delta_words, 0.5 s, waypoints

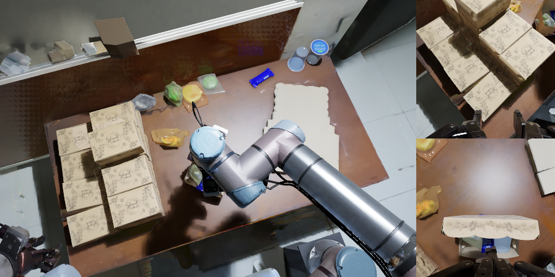R 1 937 195, 1 100 3, 91 0 -42, 0. L -416 850 -28, 13 96 27, 91 0 -42, 45. Camera 1146, 0 95 30, 100 0 0

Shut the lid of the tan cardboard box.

R right 14 down 3 away 29 tipnear 1 L right 38 down 9 away 8 tipaway 0 open 1
